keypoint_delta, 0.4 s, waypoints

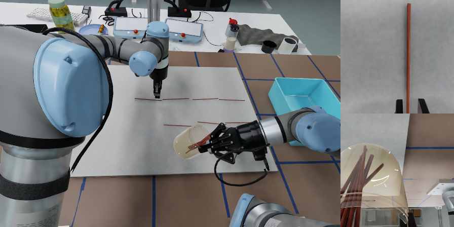R 138 543 293, -86 50 -6, 6 -1 -100, 4. L -10 661 623, 0 100 0, 4 0 100, 18. Camera 711, 6 79 62, 100 -7 0

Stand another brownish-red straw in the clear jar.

R500500500501500495500500504 L502527499500500496500500505
